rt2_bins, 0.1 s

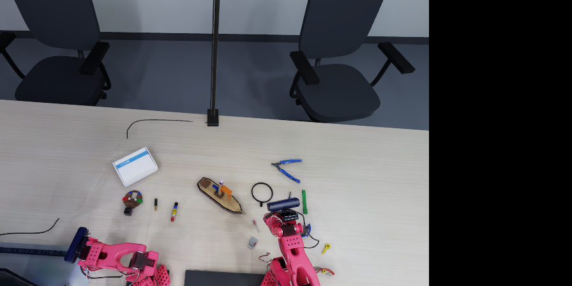R 163 -149 96, 46 10 -88, -70 -57 -43, 11. L 14 337 54, -1 10 -100, 10 -99 -10, 9. Camera -105 24 878, 57 0 -82, 4 -100 3

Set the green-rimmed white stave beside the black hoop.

0 128 128 128 128 128 128 233 147 123 135 142 120 114 255
